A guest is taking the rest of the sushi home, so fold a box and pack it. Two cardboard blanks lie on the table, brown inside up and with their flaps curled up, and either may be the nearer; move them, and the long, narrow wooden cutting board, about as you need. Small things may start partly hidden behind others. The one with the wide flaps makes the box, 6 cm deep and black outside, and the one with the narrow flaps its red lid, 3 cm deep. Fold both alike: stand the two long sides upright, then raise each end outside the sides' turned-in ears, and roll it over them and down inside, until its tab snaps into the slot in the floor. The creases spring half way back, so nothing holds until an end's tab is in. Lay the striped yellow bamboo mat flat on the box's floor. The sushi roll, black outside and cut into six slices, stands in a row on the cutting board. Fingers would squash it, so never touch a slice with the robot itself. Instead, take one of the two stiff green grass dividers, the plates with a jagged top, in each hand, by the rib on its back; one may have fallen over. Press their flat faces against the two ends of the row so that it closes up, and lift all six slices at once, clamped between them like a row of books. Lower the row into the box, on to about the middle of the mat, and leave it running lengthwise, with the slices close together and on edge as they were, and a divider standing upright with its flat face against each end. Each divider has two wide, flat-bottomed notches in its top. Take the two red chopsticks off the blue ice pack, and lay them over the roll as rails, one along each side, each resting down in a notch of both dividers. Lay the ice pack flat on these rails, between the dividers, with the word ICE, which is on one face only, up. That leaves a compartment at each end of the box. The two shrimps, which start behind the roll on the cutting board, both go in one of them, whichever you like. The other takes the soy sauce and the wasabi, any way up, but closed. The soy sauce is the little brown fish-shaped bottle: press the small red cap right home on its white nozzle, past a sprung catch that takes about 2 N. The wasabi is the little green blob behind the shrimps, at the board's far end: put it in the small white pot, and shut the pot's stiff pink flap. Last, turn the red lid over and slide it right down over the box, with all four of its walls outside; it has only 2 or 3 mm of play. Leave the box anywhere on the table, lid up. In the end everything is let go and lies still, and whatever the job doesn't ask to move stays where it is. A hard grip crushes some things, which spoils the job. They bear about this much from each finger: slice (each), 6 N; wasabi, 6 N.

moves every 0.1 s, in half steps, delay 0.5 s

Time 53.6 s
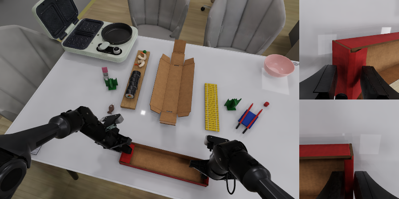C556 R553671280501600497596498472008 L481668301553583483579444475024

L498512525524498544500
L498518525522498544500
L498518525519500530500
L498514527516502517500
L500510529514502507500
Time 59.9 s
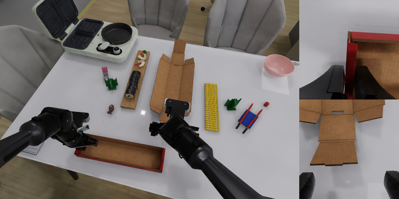C556 R523657316509591540597501476083 L436668305502600498598498480009

R497464513512496499500 L368514506499456496492
R497464513512496499500 L374514506499448496492
R496468511510496500500 L387514507497442497492
R495472507508498500500 L399514505497440497492
R497480505506498501500 L415514503499442496492
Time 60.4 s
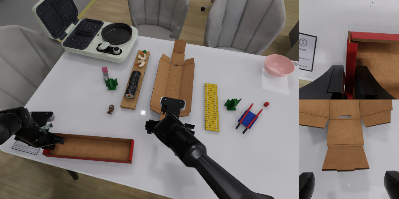C556 R521657318509590542597501476083 L408667304501600499600499492009

R498490502 L422512501499448496492
L438514500499456496492
L449516501499464496492
L469522499499474496492
L481524498500482498492
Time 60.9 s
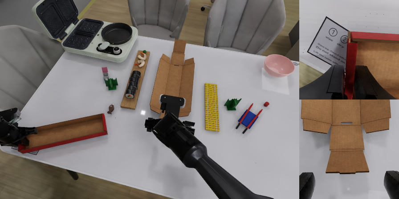C556 R520653320510588546598501478083 L384668307502600501596498526009

L491518498500488498492
L494512501502492500492
L494508501502492500492
L494506501502492500492
L494506501502494500492
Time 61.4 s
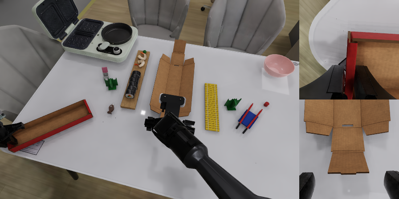C556 R520652320509588547598501478083 L374671308502600500588498548009

L494506501502494500492
L494506501502494500492
L496504501
hold
hold
hold
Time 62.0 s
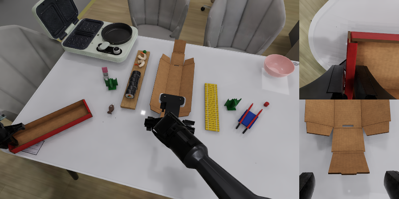C556 R520652320509588547598502478083 L374672308503600499587497549009

hold
hold
R502526516504502501500 L500500500500500500522
R503552530508502500500 L500500500500500500522
R504564536510502498500 L500500500500500500516
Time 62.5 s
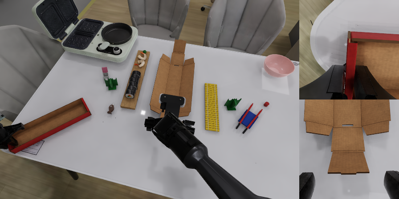C556 R520653320509588547598501478083 L373672308503600500586497551009

R505564532505502497500 L502480500505500503500
R508548527 L502464500510500506500
R507534521 L502456500512500509500
R506520515 L502466498510502508500
R505512513 L502472498508502506500
R505510513 L502476498507502505500
